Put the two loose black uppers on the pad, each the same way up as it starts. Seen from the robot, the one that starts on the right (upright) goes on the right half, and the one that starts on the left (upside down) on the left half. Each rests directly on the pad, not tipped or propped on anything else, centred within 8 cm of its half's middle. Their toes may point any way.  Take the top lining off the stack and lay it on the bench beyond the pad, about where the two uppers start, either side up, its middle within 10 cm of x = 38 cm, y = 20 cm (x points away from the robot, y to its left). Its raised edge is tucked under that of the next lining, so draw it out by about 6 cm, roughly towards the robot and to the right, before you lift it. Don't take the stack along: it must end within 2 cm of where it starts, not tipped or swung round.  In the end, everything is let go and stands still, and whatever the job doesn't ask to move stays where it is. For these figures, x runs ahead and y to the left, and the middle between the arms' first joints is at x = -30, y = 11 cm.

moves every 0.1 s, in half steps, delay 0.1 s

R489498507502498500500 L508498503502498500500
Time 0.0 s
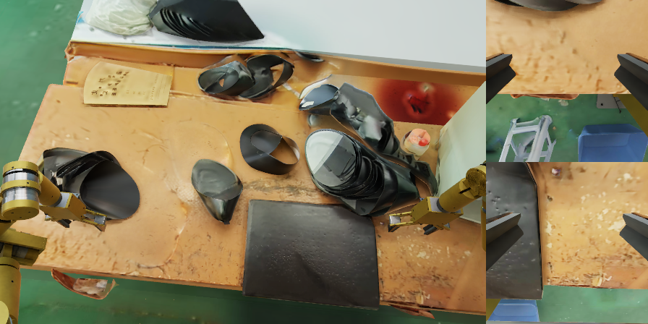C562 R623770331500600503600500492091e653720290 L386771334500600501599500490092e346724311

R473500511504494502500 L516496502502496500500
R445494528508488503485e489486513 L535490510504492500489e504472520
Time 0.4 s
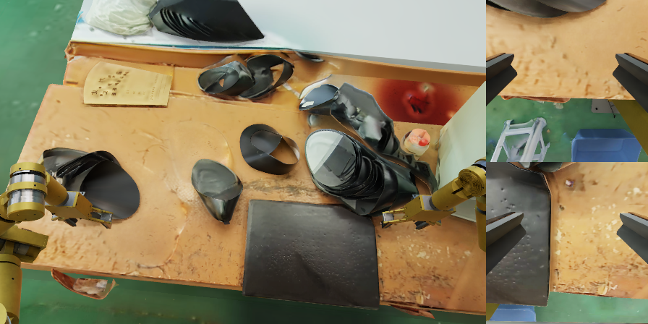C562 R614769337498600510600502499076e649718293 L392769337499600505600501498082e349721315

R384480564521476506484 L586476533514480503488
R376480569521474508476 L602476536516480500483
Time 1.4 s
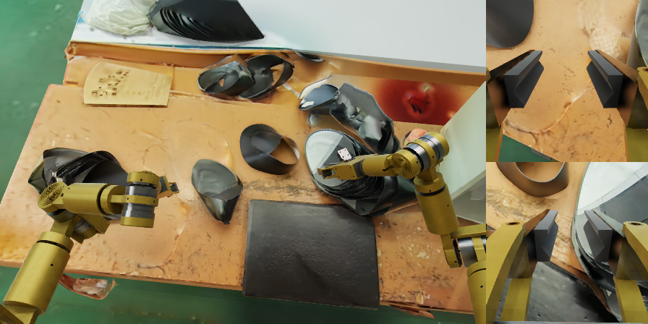C562 R562763386476587544589502545027e623717304 L444764357487594531590499543042e397706330

R431528606513482505500 L600514532510484503500
R445540592509488505500 L583516524506486503500
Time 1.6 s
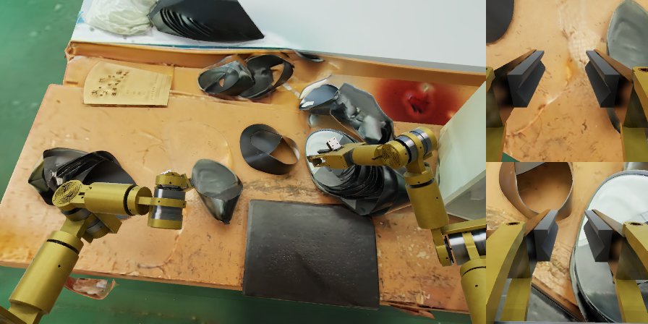C562 R556765398472584547586500551027e618716305 L454765362484593534588497548041e407703329

R456552579504494504500 L568514517506488501500
R471546549 L545512509504492500500
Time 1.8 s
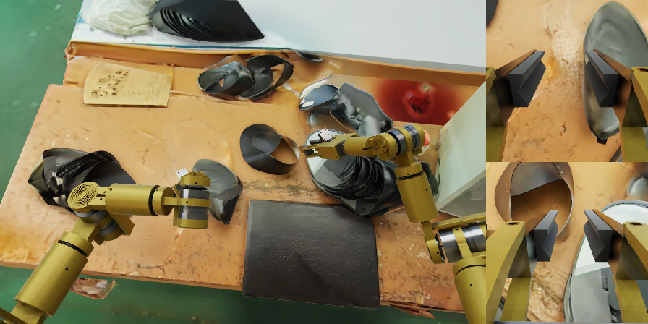C562 R552770408470582549585499553027e613715306 L461766364482592536585496552041e414701327

R476530523 L528510503502496500500
R487516509 L512506501
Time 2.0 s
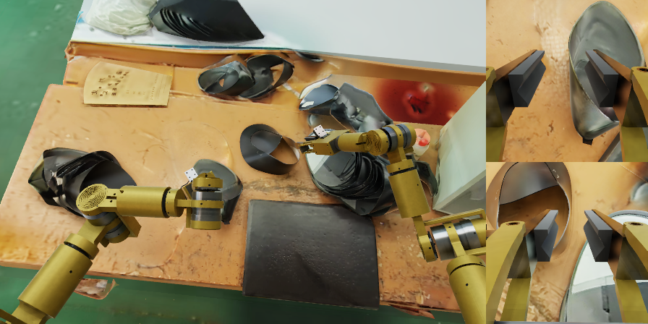C562 R551773411470582549585499553027e609713306 L464767365482591537584495554041e418701326

R492508497 L504504496
R494504497 L500504496
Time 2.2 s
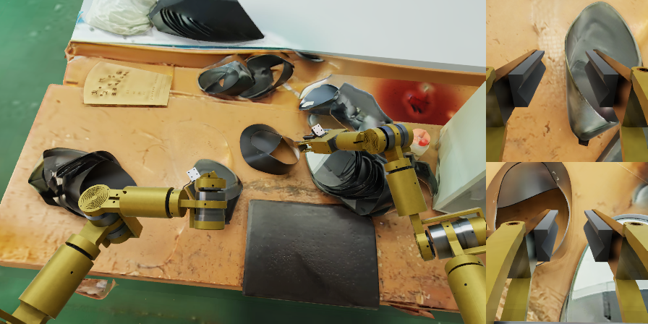C562 R550773411470582548585500553027e608713307 L465767365482591537584495554041e419701325

R496506496 L500504496
R496506496 L500506496
R496506496 L500506496
R494504497 L500504496
R494504497 L500504498
R495506494 L500504498
R495506494 L500504496
R496506496 L500504496
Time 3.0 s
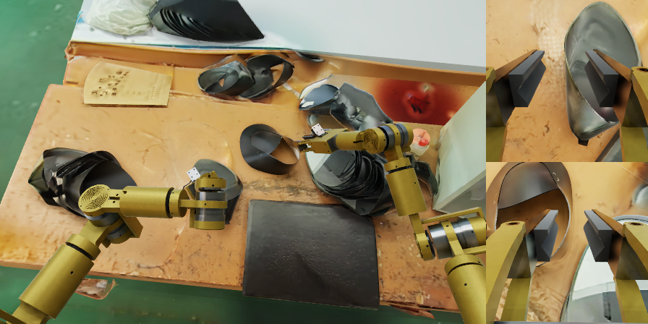C562 R550773411470582549585499553027e608713307 L465767365482591537584495554041e419701325

R496504496 L500506496
R496506496 L500504496
R492516503 L498516500
R487524507 L497526506
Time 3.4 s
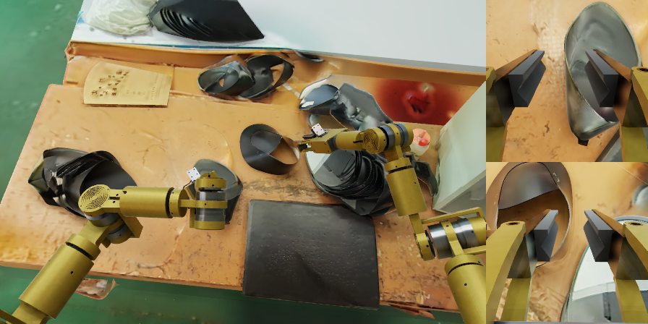C562 R550774412470582549585499553027e608713307 L465767366482591538584494554041e418701325

R481538512 L491542513
R478546520 L488554517
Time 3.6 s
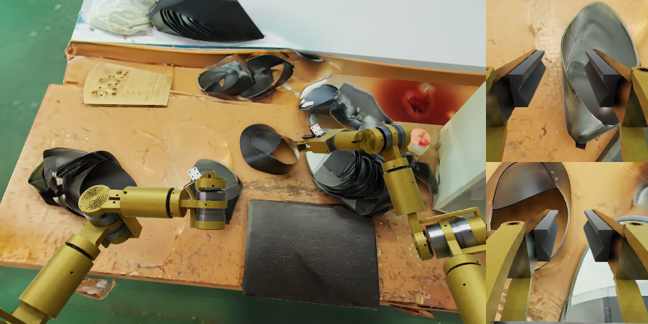C562 R549777414470582549585499553027e605712307 L465770367482591538584494553041e418702325

R476546517 L485554514
R475540513 L487550511
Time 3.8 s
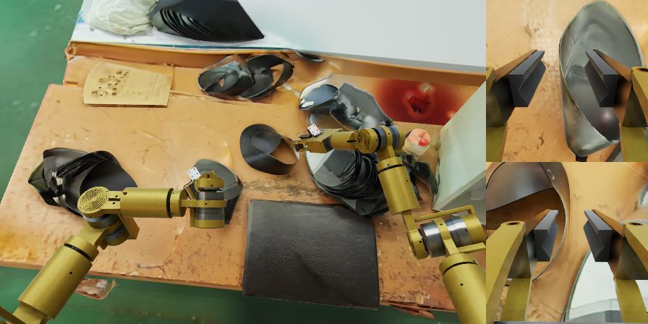C562 R548782417470582549585499553027e602710307 L464775369482591538584494554041e416705325

R479532510 L489542509
R481526508 L491534507
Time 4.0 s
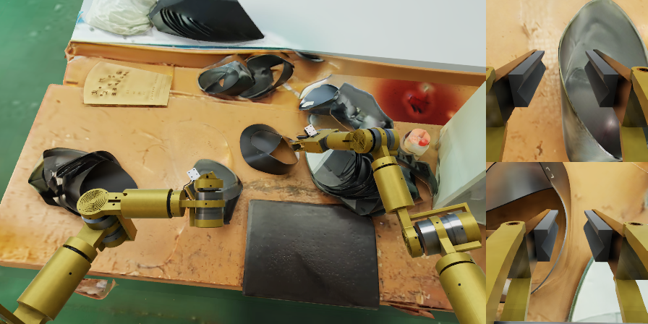C562 R547785418470582549585499553027e598707308 L463779371482591538584494554041e415706325

R486514501498500502474 L494520501498500500460
R489504495498500502474 L496510496498500500460
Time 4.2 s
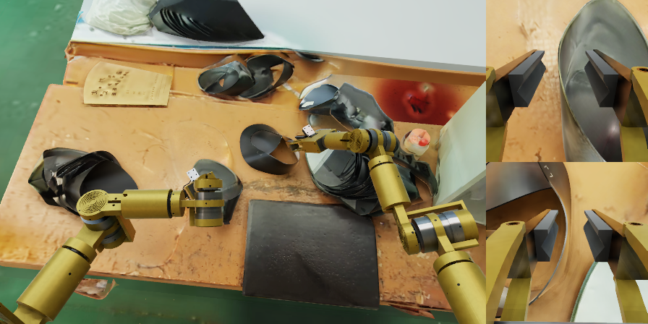C562 R546787419470582548584500554015e596705308 L462781372482591538584494554028e415707325

R496504496498500500486 L498506496498500500472
R496506496498500500493 L498506496498500500491
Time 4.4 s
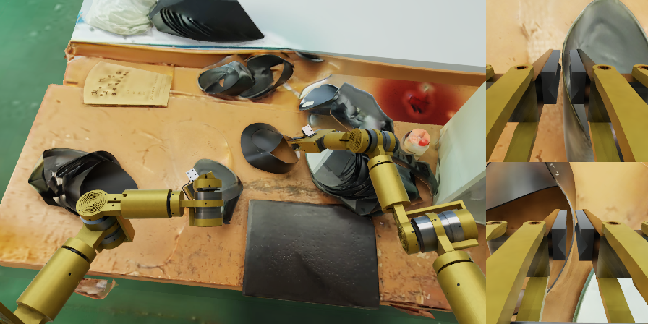C562 R546786419470582548585500553008e596704309 L462781372482591538584495554006e414708325

R494502497500500500493 L498506496498500500494
R496504496500500500493 L500504498498500500494
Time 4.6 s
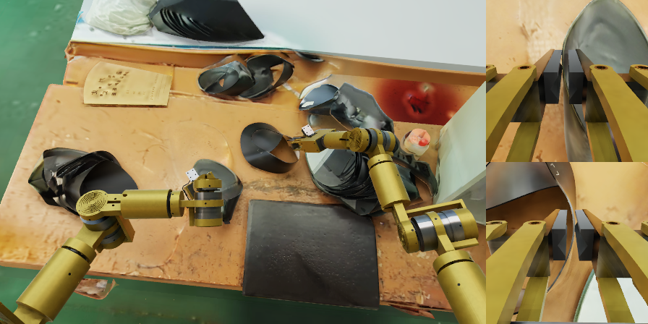C562 R545786419470582548584500553008e596704309 L462781372482591538584495554006e414708325

R498506496 L500502498498500500494
R495490492 L500486498
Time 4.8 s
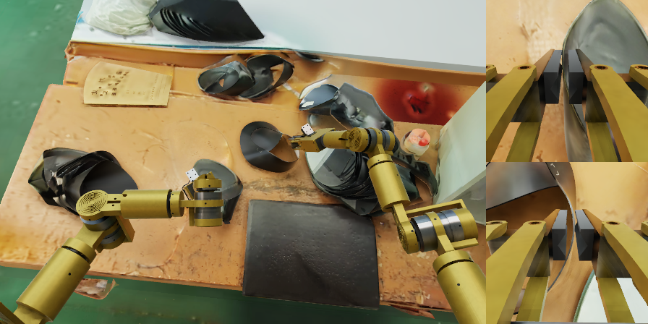C562 R545785420470582549584499554008e596704309 L462781372482591538584495553006e414708325

R495474490 L498472498
R494450483 L496446496
